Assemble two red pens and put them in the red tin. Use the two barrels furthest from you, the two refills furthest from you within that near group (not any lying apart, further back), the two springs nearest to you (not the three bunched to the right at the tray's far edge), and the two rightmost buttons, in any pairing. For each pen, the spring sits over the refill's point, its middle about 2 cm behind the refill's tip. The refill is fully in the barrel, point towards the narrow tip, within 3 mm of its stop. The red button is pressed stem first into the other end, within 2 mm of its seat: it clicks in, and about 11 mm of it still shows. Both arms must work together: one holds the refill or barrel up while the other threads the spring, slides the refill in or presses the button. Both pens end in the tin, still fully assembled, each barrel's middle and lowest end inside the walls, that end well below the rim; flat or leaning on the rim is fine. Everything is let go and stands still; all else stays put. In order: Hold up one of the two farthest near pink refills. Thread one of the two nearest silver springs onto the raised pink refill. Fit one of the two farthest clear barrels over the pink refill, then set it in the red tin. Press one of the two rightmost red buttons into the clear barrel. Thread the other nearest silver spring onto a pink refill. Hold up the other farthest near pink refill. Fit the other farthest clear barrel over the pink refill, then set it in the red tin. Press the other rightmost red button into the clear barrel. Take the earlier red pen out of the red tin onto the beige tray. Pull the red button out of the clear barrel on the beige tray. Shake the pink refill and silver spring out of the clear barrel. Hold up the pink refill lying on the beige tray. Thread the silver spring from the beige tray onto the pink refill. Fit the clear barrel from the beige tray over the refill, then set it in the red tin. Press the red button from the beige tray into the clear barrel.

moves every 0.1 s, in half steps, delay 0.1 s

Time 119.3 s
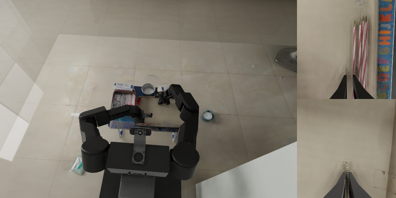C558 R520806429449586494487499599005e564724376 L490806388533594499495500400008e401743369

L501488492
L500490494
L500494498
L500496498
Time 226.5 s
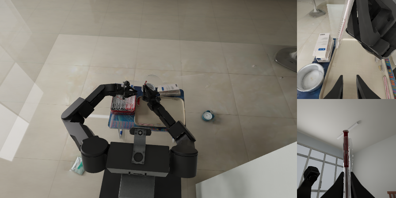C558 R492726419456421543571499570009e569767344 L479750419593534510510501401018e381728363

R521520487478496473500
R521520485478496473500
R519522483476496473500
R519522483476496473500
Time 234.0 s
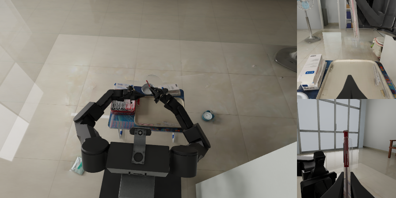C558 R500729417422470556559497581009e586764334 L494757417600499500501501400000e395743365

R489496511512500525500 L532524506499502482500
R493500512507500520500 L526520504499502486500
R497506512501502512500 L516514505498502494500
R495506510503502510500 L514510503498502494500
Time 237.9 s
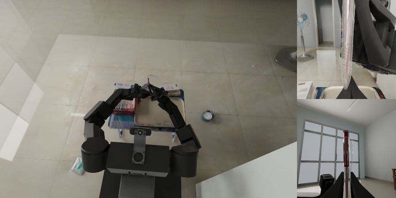C558 R498723418434442547559499581009e576770336 L506746417598481496495497400000e406746370

R500506502 L487456511508498495500
R500506504 L489456509508498495500
R500508504 L490458507508500495500
R500508504 L490458507508500495500
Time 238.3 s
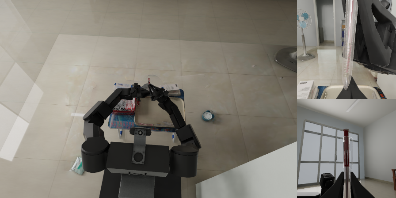C558 R498723418434441547559499581009e575770336 L506746417598482496496497400000e405745370

R500508504 L493460509508498495500
R500508504 L493460509508500495500
R500508504 L494462506506500496500
R498508504 L496466506506500496500
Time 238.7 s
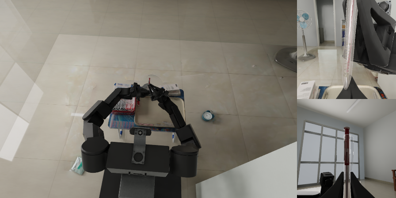C558 R499722418435441547559500581009e575770336 L505744418598482497496499400000e404745370

R498512502 L498474502504500496500
R498514502 L500480502
R496516504 L504486498
R496518504 L504490498
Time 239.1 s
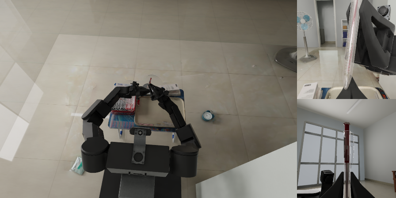C558 R499721418435440547559499581009e576769336 L504742419598481497497500400000e404744370

R496518504 L504492498
R496518504 L502496498
R496518504
R496518504
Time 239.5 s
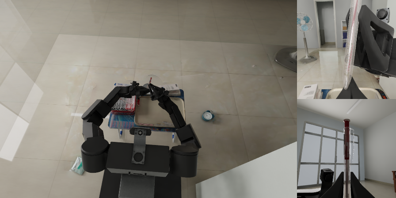C558 R499721418435440546559499581009e576769336 L504741419598481497497500400000e404744370

R496518504
R496518504
R496518504 L502504500
R496518504 L502506500
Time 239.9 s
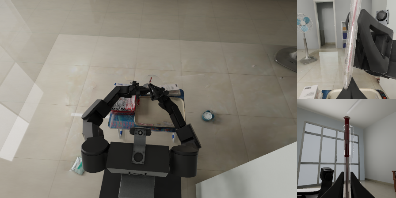C558 R499721418435440547559499581009e576769336 L504740419598480496497501400000e404743370

R496518504 L502506500
R496518504 L502508500
R498516504 L502508500
R498516504 L502508500
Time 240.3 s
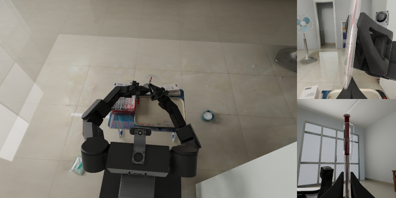C558 R499722418435441547559499581009e576769336 L504740419598480496497501400000e404743370

R498514504 L502508500
R498512502 L502508500
R498512502 L502508500
R498512502 L500508500
R498510500 L498508500
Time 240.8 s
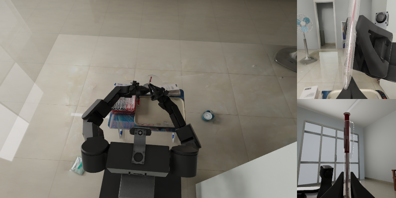C558 R499723418434441547559500581009e576769336 L504740419598480497497501400000e404743370

R498508500 L500506500
R498508500 L500506500
R500506500 L500506500
R500504498 L500506498
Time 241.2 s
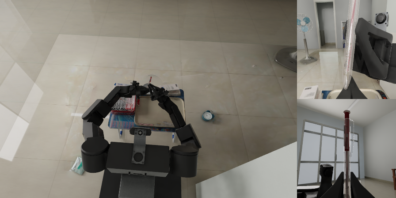C558 R498723419434442548559500581009e575770336 L504740419598480497497501400000e404743370

L500504498
L500504498
hold
hold
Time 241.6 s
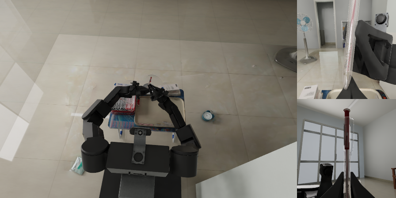C558 R498724418434442548559500581009e575770336 L504741419598480497497500400000e404744370

R500496500
R500496500
R502496500
R502496500
R502496500502500500506 L476520502
R500496500 L452538503
R502496502 L455538511
R504490502 L443552518496492506500
R504484498 L431568515496494506500
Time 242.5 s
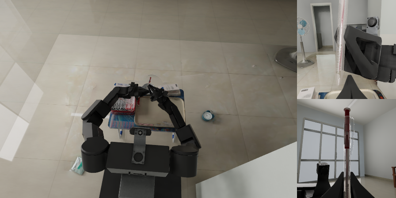C558 R498726419433443548559500581008e576770335 L500742417597477492493503400000e402744369

R502486498 L443562518494492506500
R516506495505500486500 L453556517493488522522
R530528496506500468500 L458548507496490534522
R548542501507504457500 L460534501498494524514
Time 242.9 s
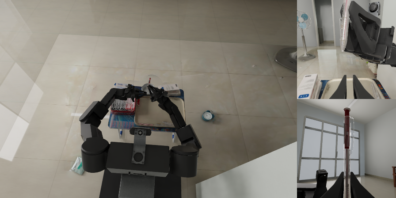C558 R500729418428449548558494581008e579768335 L493751418599487496496500400020e399744367

R548540501507504457500 L474522500499496510500
R540532499507500461500 L480528497497496520500
R540532499509500459500 L471544492496494536500
R542534503507502459500 L459550487499494542500
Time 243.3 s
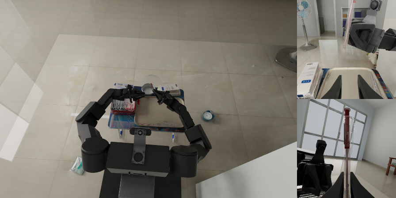C558 R507740417417470547554474580008e591761332 L491756416600501498498497400022e393742365

R544534503507502459500 L455542489499492542500
R542536503507502459500 L463536486499494540500
R542534503507502459500 L467538482499496540500
R538536504507502459500 L471540486499494540500
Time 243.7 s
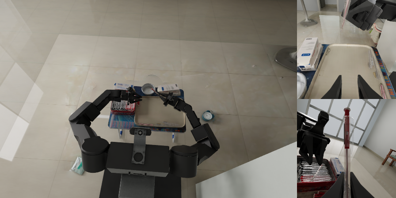C558 R515750417412494547545457578008e599754330 L486763414596529502503496400022e387737363

R534536502507502459500 L473538488499494540500e479484491
R526536498507502459500 L481534487497494540500e488488497
R522536497507500461500 L487534491496494538500
R512534493509498461500 L491534491498496538500
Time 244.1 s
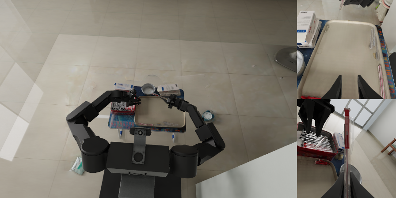C558 R521762417415518549532443576008e604749330 L485770411584554504508496400022e385735364

R506536496509498461500e506490504 L496532494499494540500
R499536492509498461500e500494506 L510530493499496540500
R494536494508500463500 L524528492498498536500
R485540489508496463500 L534526492496498534500
